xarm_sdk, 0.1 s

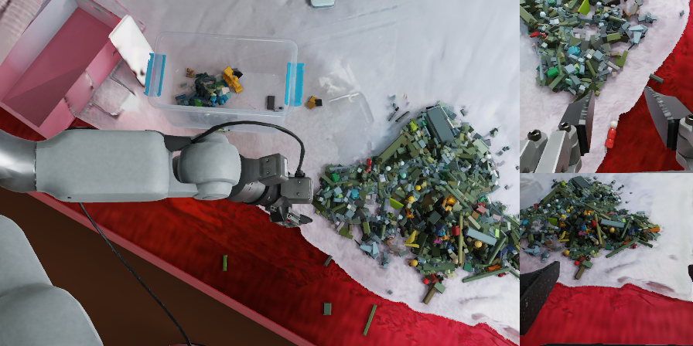R 305 -335 228, 80 20 -57, 25 -97 1, 100. L 406 75 141, 24 -49 -84, -88 -48 2, 42. Camera 125 25 1274, 25 14 -96, 48 -88 0
right.set_servo_cartesian([305.3, -335.3, 228.2, 179.1, -55.0, 15.0])
right.set_gripper_position(850)
left.set_servo_cartesian([406.3, 75.5, 141.2, 178.5, -32.9, -60.8])
left.set_gripper_position(353)

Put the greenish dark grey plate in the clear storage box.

left.set_servo_cartesian([380.9, 54.2, 123.5, 178.7, -31.3, -61.9])
left.set_gripper_position(360)
